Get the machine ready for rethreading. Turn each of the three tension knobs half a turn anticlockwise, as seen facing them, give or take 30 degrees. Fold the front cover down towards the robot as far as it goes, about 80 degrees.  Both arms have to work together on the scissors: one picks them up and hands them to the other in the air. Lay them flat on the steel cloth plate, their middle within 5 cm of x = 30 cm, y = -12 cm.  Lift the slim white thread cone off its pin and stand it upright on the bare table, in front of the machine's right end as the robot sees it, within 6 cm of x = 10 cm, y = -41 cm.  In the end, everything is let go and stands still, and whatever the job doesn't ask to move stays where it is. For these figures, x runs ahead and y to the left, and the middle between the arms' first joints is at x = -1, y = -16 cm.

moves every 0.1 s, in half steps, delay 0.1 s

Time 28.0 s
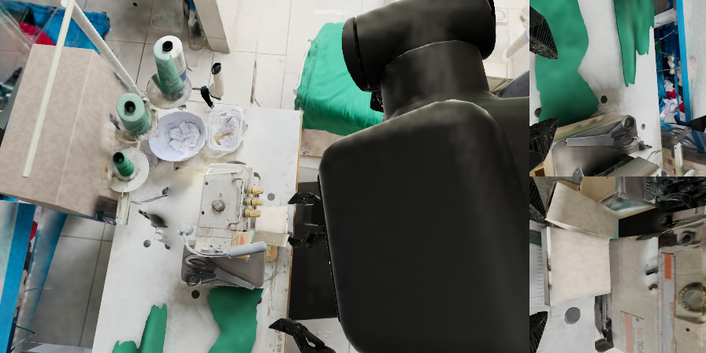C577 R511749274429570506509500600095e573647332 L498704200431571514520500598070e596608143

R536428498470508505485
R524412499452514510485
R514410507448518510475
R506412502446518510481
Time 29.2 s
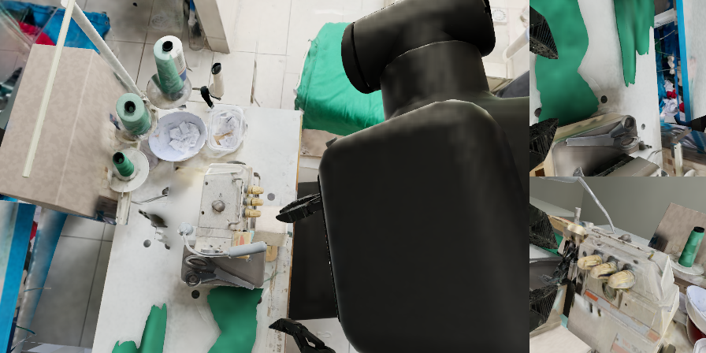C577 R506706271412534468524591533044e577636350 L498704200431571514520500598070e596608143

R480498505442512509495
R480498507442514509500
R482502509444514510495
R484504507444512510500
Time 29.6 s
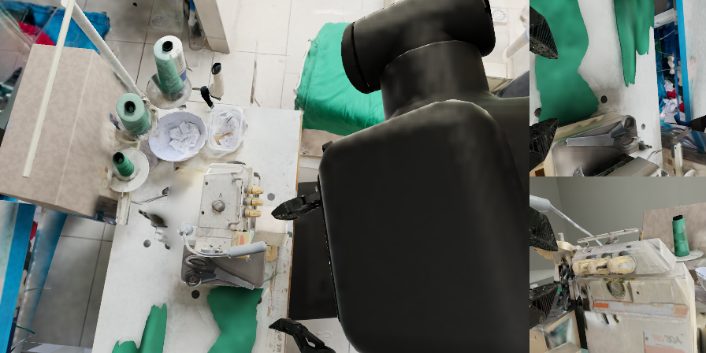C577 R503705271407513466518598487039e576637349 L498704200431571514520500598070e596608143

R482506507444512510500
R482504507442512507500
R482504503442512507500
R480506503444514510500
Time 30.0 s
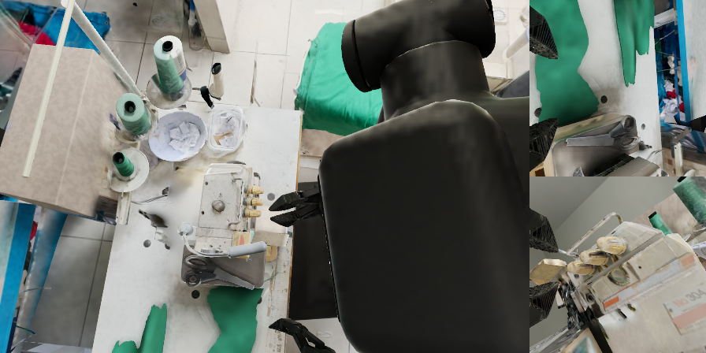C577 R501705272404493473510583444037e573642344 L498704200431571514520500598070e596608143

R484506499468508507500
R492504496494500502500
hold
hold
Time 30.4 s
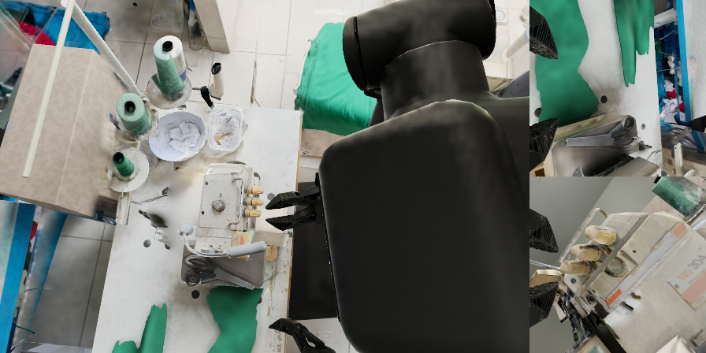C577 R499705273403485480504570429037e569647337 L498704200431571514520500598070e596608143

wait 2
R486502501500500500495
R472502503500500500495
R468502505500500500494
R472502505
R484500503500502502477
